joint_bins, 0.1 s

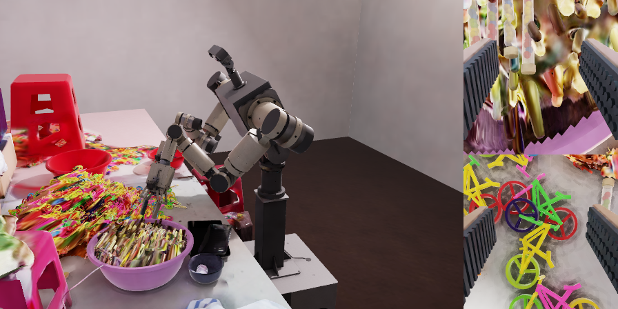R joints 161 -107 37 90 11 -99 -149, 558 -113 79, 44 26 -86, 51 -86 0, 50. L joints -151 -112 122 -94 39 120 -57, 652 391 164, 41 38 -83, 68 -73 0, 45. Base. Camera 784 1813 898, -28 -90 -34, -95 30 0

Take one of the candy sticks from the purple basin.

128 128 128 128 128 128 128 165 123 131 121 130 110 134 124 149 128 128 128
